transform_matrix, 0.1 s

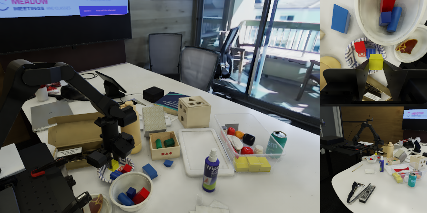R 369 38 97, -4 1 -100, -96 -29 4, 27. Camera 126 -509 638, 59 66 -46, 74 -67 -1
matrix: 0.286 -0.957 -0.042 0.369 -0.958 -0.286 0.006 0.038 -0.018 0.038 -0.999 0.097; gripper: 0.027

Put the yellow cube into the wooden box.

matrix: 0.293 -0.955 -0.036 0.370 -0.956 -0.294 0.003 0.039 -0.014 0.034 -0.999 0.098; gripper: 0.021
